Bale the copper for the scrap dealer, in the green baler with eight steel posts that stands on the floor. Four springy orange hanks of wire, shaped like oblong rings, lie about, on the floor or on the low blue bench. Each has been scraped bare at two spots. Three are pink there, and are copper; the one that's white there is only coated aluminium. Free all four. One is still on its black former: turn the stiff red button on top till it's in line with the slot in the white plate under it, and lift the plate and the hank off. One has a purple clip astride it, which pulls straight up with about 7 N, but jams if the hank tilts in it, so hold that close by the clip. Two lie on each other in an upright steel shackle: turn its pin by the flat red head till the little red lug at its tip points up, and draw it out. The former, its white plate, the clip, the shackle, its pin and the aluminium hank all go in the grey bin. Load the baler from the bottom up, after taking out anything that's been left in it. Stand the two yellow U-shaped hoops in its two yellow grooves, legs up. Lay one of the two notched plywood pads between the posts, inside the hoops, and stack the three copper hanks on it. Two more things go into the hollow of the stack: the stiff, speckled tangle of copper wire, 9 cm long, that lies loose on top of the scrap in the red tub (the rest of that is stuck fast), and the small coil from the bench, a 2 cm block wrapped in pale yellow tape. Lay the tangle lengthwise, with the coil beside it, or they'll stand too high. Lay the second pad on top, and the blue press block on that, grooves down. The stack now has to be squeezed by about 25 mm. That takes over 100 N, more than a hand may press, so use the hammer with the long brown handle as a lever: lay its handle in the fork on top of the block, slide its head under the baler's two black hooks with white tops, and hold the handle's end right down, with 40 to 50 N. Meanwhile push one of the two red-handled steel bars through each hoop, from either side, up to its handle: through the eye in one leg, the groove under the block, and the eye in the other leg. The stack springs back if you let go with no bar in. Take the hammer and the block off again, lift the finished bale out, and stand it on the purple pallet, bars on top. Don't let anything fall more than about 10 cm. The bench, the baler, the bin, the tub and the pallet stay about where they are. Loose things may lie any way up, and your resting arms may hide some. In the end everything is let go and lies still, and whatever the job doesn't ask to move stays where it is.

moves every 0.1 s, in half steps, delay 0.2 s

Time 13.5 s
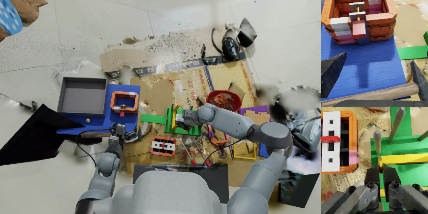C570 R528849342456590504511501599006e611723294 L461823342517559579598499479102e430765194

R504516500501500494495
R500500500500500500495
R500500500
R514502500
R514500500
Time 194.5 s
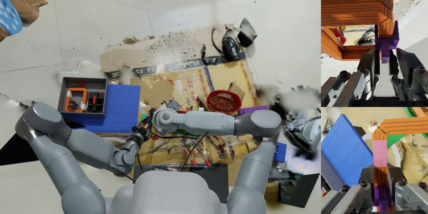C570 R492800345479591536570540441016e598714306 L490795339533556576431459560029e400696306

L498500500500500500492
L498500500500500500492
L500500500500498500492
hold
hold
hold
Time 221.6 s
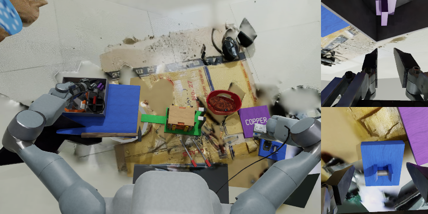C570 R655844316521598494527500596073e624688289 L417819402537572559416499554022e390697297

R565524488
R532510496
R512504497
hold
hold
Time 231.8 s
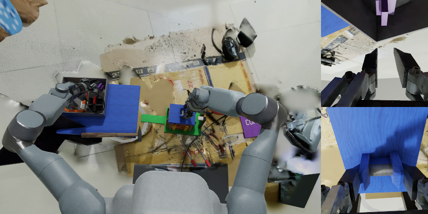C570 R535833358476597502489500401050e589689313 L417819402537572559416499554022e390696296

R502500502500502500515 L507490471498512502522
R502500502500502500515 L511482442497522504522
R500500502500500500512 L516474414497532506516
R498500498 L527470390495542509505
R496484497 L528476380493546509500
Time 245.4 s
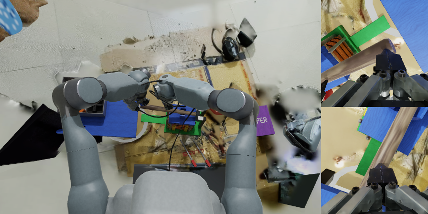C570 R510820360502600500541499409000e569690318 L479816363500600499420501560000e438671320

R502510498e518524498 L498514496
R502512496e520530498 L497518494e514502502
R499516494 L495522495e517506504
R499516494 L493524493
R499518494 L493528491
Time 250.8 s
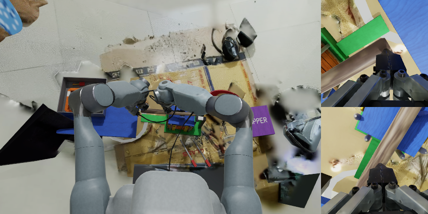C570 R509832360501600501540501408000e569703317 L478840366500600501420499560000e443690324

L497520474
L497520474
L497520474
L495520474
L495520474
L497520474
L497520474
L497520474
L497520474
L497520474
R498472504 L495520474
R499444506 L497520474
R516454480500518500534 L497520474
R536478443500534498534 L497520474
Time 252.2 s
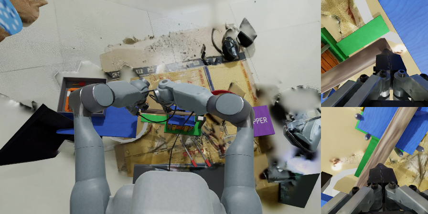C570 R509830360501600501540501408000e570701317 L478840366500600501420499560000e443690324

R550520409496544498526 L497520474
R548542400496550500509 L495520474
R555558389496552500500 L495520474
R564554394498550498500 L497520474
R575552400499552494500 L497520474
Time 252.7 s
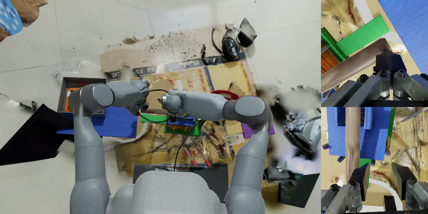C570 R519828346500600500501500400033e586700313 L478840366500600501420499560000e443690324

R576556396497552494500e555528475 L497520474
R564556394496552498500 L497520474
R562556392496554500500 L497520474
R556554395496554500500e554540463 L495520474
R554552393496554500500e541530469 L495520474
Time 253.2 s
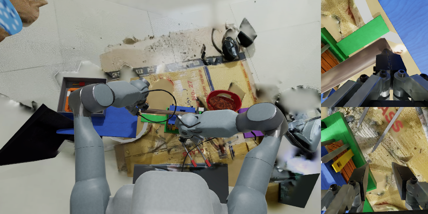C570 R538842322503600499452501412034e599703308 L478840366500600501420499560000e443690324

R561552400498552498500 L497520474
R562554396496550498500 L497520474
R545540418496538498500 L495520474
R531528440498528498500 L497520474
R513514472500514500500 L497520474
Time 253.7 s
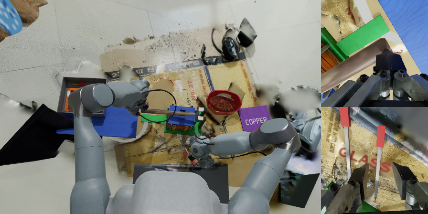C570 R552855298502600497416500445034e612713297 L478840366500600501420499560000e443690324

R503506488 L497520474
L497520474
L495520474
L495520474
L497520474
L497520474
L497520474
L497520474
L497520474
L495520474
L495520474
L497520474
R500522498 L497520474
R500542498 L497520474
R502556496 L497520474
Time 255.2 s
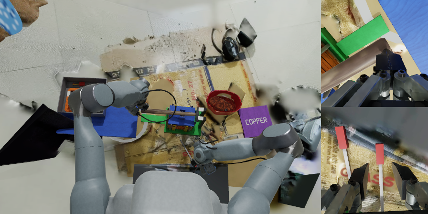C570 R555857293502600496412500453034e615716294 L478840366500600501420499560000e443690324

R504562498 L495520474
R506556497 L497520474
R510548499 L497520474
R508534499 L497520474
R506522497 L497520474
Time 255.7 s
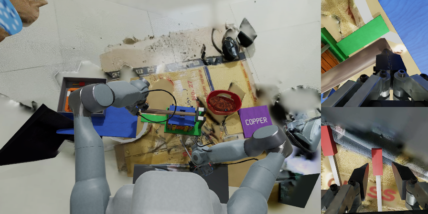C570 R554871293501600496412499453034e609726294 L478840366500600501420499560000e443690324

R504514500e501512492 L497520474
R504512500e503512492 L497520474
R504508500500500500466 L495520474
R504502500500500500466 L495520474
R504500500500500500478 L497520474
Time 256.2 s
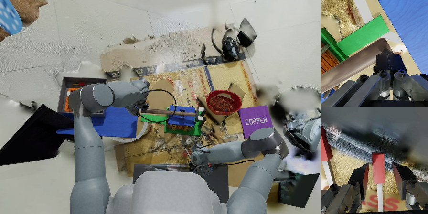C570 R555876292502600496412500453028e608729293 L478840366500600501420499560000e443690324

R504500500500500500485 L497520474
R504500500500500500485 L497520474
R504500500500500498485 L497520474
L495520474
L497520474
L497520474
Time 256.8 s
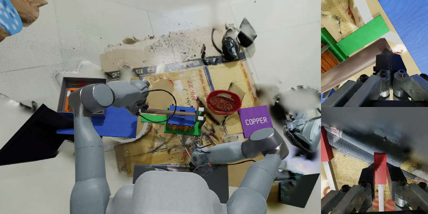C570 R555876293502600496412500453016e608729293 L478840366500600501420499560000e443690324

L497520474
L497520474
L497520474
L497520474
L495520474
L497520474
L497520474
L497520474
L497520474
L495520474
R500488500 L495520474
R500476500 L497520474
R498462502 L497520474
R496456502 L497520474
R476440503500508502490 L497520474
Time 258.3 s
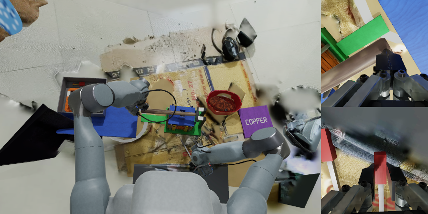C570 R556873292503600496412500453016e609728293 L478840366500600501420499560000e443690324

R456424501502518502490 L497520474
R418432504504530503490 L497520474
R395448500503540506490e485532496 L495520474
R385456500503544506490e475546495 L495520474
R389456499502546504490 L497520474
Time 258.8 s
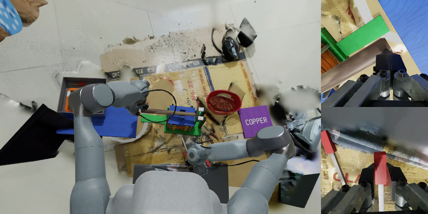C570 R546859292503600496405501470016e611724293 L478840366500600501420499560000e443690324

R394458503504542503490 L497520474
R400460506504540503490 L497520474
R440476519502524502490 L495520474
R472488538500510502490 L495520474
R500498532 L497520474
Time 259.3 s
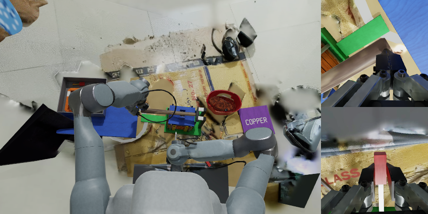C570 R522849292500600498400500507016e602734294 L478840366500600501420499560000e443690324

R498496520 L497520474
R497498504 L497520474
R497498504 L497520474
R497498504 L495520474
R497498504 L497520474
R497498504 L497520474
R498498504 L497520474
R500498504 L497520474
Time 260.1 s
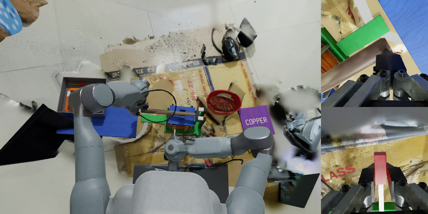C570 R520848296500600498401500510016e601734295 L478840366500600501420499560000e443690324

L497520474
L497520474
L495520474
L495520474
L497520474
L497520474
R499500506500498500490 L497520474
R500502514 L495520474
R500502518 L495520474
R500500516 L497520474
R500500516 L497520474
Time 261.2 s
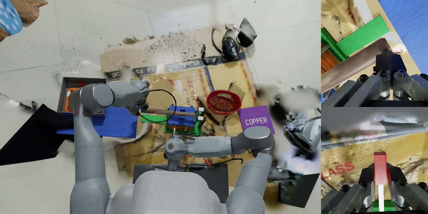C570 R520848297500600498400500510016e600734295 L478840366500600501420499560000e443690324

R500500516 L497520474
R500502516 L497520474
R500502516 L497520474
R499500512 L497520474
R501500512 L497520474
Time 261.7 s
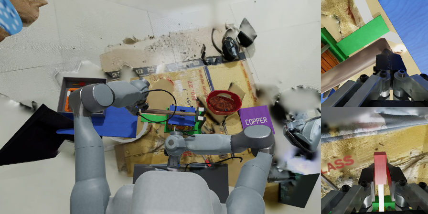C570 R521848302500600498400500510016e600733296 L478840366500600501420499560000e443690324

R499500512 L497520474
R500500514 L497520474
R499500508 L497520474
L497520474
L495520474
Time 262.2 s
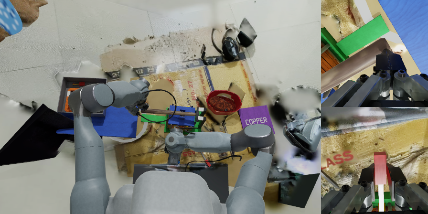C570 R521848305500600498400500510016e600732297 L478840366500600501420499560000e443690324

L497520474
L497520474
L497520474
L497520474
L495520474
L497520474
L497520474
L497520474
L497520474
L497520474
R503500524 L495520474
R506502548 L495520474
R508500568 L497520474
R508500570 L497520474
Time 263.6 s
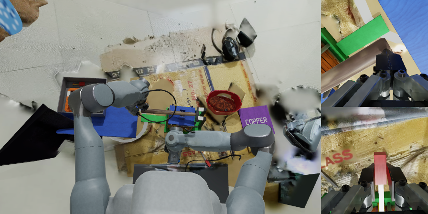C570 R521848306500600497400500509016e600732297 L478840366500600501420499560000e443690324

R508498570 L497520474
R508498570 L497520474
R505500544 L497520474
R504500536e498506498 L497520474
R504500534e496506498 L497520474
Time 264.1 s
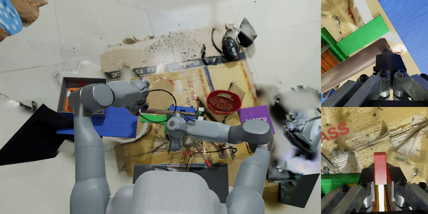C570 R523848323500600498400500509016e597730300 L478840366500600501420499560000e443690324

R505500538 L495520474
R506500532 L495520474
R504498530 L497520474
R503498526 L497520474
R503500522 L497520474
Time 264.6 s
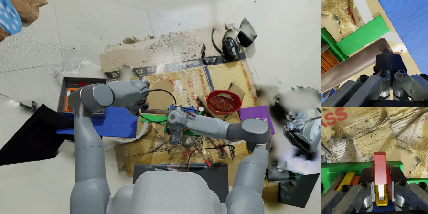C570 R524848330500600498400500509016e596730301 L478840366500600501420499560000e443690324

R502500514 L497520474
R502498514 L495520474
R502498514 L495520474
R502498518 L497520474
R502500518 L497520474
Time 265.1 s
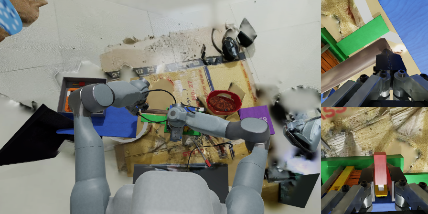C570 R524848334500600498400500510016e594730301 L478840366500600501420499560000e443690324

R501500512 L497520474
R501498506 L497520474
L495520474
L495520474
L497520474
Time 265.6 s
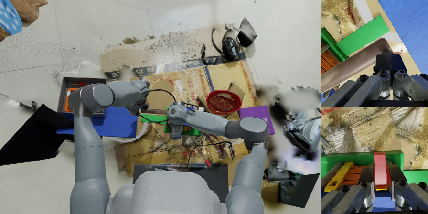C570 R524848337500600498400500510016e594729302 L478840366500600501420499560000e443690324

L497520474
L497520474
L497520474
L497520474
L497520474
L497520474
L497520474
L495520474
R500500502502500500517 L497520474
R500500500502500500517 L497520474
R500500498500498500514 L497520474
R501502494 L497520474
R500472486 L497520474
R499442476498500500500 L497520474
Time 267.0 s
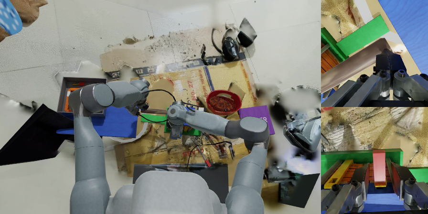C570 R524848337500600499400500509031e595729302 L478840366500600501420499560000e443690324

R520448449498490502500 L495520474
R545470422498480502500 L495520474
R579512406496472498500 L497520474
R590536411496466500500e576500443 L497520474
R602546409494466499500e577502434 L497520474
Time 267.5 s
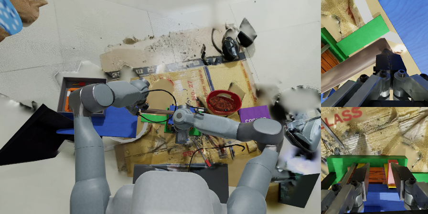C570 R532839328500600499400500501031e605723298 L478840366500600501420499560000e443690324

R601548405494468499500 L497520474
R598546408494468501500 L495520474
R603546405494468499500 L497520474
R602546409494468499500 L497520474
R596544408494470499500 L497520474
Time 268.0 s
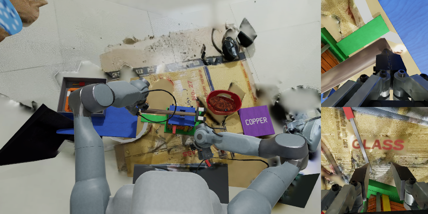C570 R557849310501600499405500470031e623721283 L478840366500600501420499560000e443690324

R576534426496478498500 L497520474
R553526441494484499500 L497520474
R524514467496492500500e502486504 L497520474
R512506482e497490510 L497520474
R503502492 L495520474
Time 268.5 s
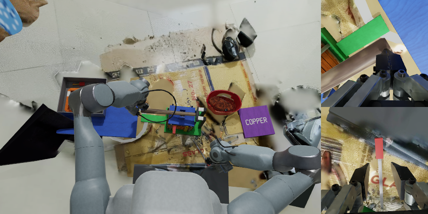C570 R575857295502600497413500450031e631717273 L478840366500600501420499560000e443690324

R501502490 L495520474
R499502490 L497520474
R499502490 L497520474
R499502490 L497520474
R501502490 L497520474
R501502490 L497520474
R501502492 L497520474
R501502492 L497520474
R501502492 L497520474
R499502494 L497520474
R500502496 L497520474
R500502496 L497520474
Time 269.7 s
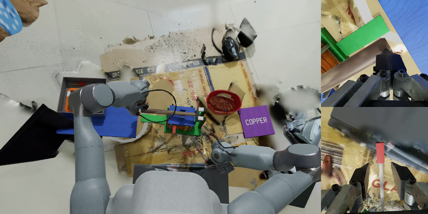C570 R576857294502600497413500450031e631715274 L478840366500600501420499560000e443690324

L497520474
L497520474
R500522496 L497520474
R498542496 L497520474
R502558496 L497520474
R506562497 L497520474
R508556499 L497520474
R508546501e476524519 L497520474
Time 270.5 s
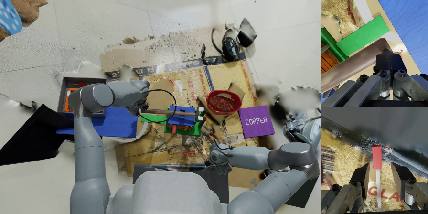C570 R575864293501600496413499450031e628720276 L478840366500600501420499560000e443690324

R506532501e480514517 L497520474
R506520501 L497520474
R504514502 L497520474
R502514500 L497520474
R502508500500500500469 L497520474
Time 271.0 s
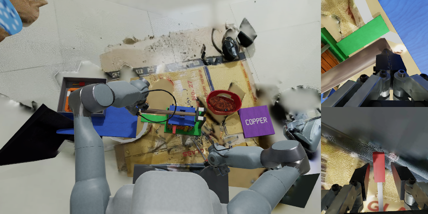C570 R576875293502600496413499450031e623725280 L478840366500600501420499560000e443690324

R502504502500500500469 L497520474
R502500502500500500480 L497520474
R502500502500500498485 L497520474
R502500502500500498485 L497520474
R502500502500500500485 L497520474
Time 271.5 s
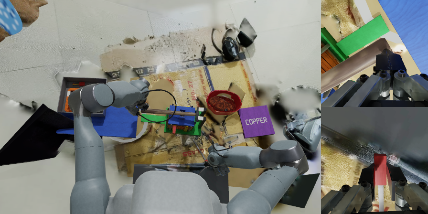C570 R576876292502600496413499450016e623726280 L478840366500600501420499560000e443690324

L497520474
L495520474
L497520474
L497520474
L497520474
L497520474
L497520474
L497520474
L497520474
L497520474
L497520474
L497520474
L497520474
R500488502 L497520474
R500476502 L497520474
R494464499 L497520474
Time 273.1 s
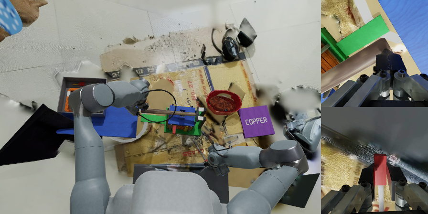C570 R576876293502600496413500450016e623726280 L478840366500600501420499560000e443690324

R490458497 L497520474
R469440496500508502490 L497520474
R447424494500518502490 L497520474
R406432491502532504490 L495520474
R382446492502542504490 L497520474
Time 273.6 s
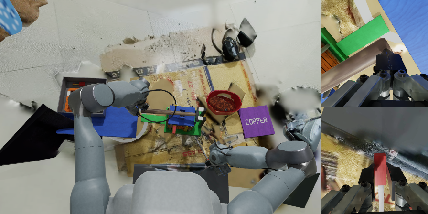C570 R577867293503600496412501453016e627721278 L478840366500600501420499560000e443690324

R371456483501544506490 L497520474
R376456487503544506490 L497520474
R384458488502542504490 L497520474
R386460491500540504490 L497520474
R425474511500524504490e472538503 L497520474
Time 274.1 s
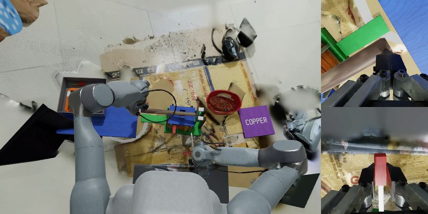C570 R550852291502600498400502495016e622727280 L478840366500600501420499560000e443690324

R463486531500508504490e488520499 L497520474
R491496523 L497520474
R493496509 L497520474
R494498499 L497520474
R494498499 L497520474
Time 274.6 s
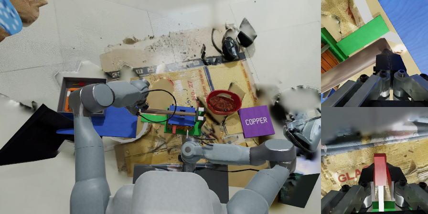C570 R539848294500600498401500510016e617733282 L478840366500600501420499560000e443690324

R494496499 L497520474
R492496499 L497520474
R492498499 L497520474
R494498499 L497520474
R494496499 L497520474
R494496499 L497520474
R494498499 L497520474
R494498499 L497520474
R494496499 L497520474
R493496507 L497520474
R492496515500496502490 L497520474
R492496521 L495520474
R494498521 L497520474
R494498521 L497520474
R494496519 L497520474
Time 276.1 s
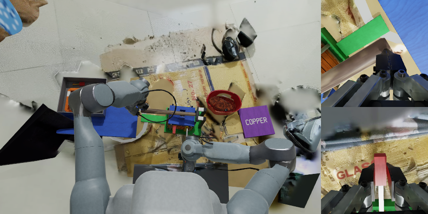C570 R539848296500600498400500509016e617732283 L478840366500600501420499560000e443690324

R494496515 L497520474
R493498513 L497520474
R493498513 L497520474
R494496517 L495520474
R493496513 L497520474
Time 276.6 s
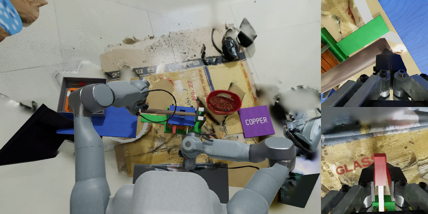C570 R539848300500600498400500509016e616732284 L478840366500600501420499560000e443690324

R493496509 L497520474
R492498503 L497520474
R492498501 L497520474
R492496501 L497520474
R492496499 L497520474
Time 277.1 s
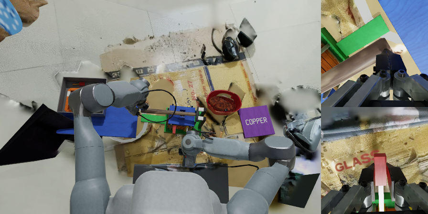C570 R540848302500600498400500509016e616731284 L478840366500600501420499560000e443690324

R492498499 L497520474
R492498499 L497520474
R492496499 L497520474
R492496499 L497520474
R492498499 L497520474
R492498499 L497520474
R492496499 L495520474
R492496499 L497520474
R495498525 L497520474
R498498549 L497520474
R502496566 L497520474
R502496566 L497520474
R500498568 L497520474
R502498568 L497520474
R499498542e492506503 L497520474
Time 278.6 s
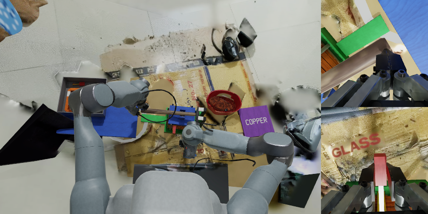C570 R541848314500600498400500508016e614730287 L478840366500600501420499560000e443690324

R498498532e494508501 L497520474
R496498531 L497520474
R496496537 L495520474
R498498532 L497520474
R495498527 L497520474
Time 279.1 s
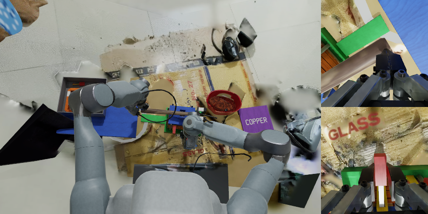C570 R542848325500600498400500509016e611730290 L478840366500600501420499560000e443690324

R495496523 L497520472
R494496521 L497520474
R493498513 L497520474
R495498513 L497520474
R496498515 L497520474
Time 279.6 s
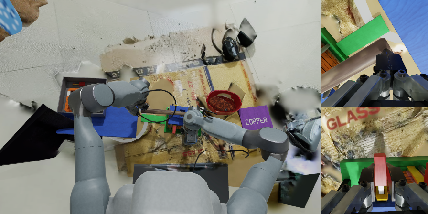C570 R542848331500600498400500509016e610730291 L478840366500600501420499560000e443690324

R496498519 L497520474
R496498519 L497520474
R495498511 L497520474
R495498505 L497520472
R494498503 L497520474
